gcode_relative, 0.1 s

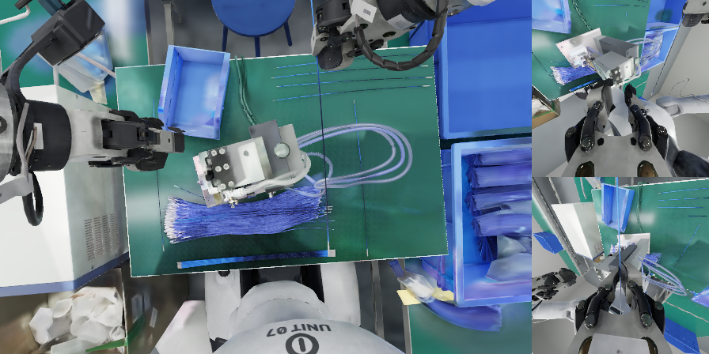R 462 -48 367, 0 50 -87, -1 -87 -50, 2. L 357 133 390, 0 -59 -81, 0 -81 59, 18. Camera 310 25 750, 0 0 -100, -8 -100 0

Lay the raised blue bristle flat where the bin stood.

T1 G91 G1 X0.0 Y-17.1 Z-1.7 A0.0 B-0.1 C-0.2 S0.0
T2 G91 G1 X-0.1 Y11.2 Z-4.7 A0.1 B0.0 C0.2 S18.0
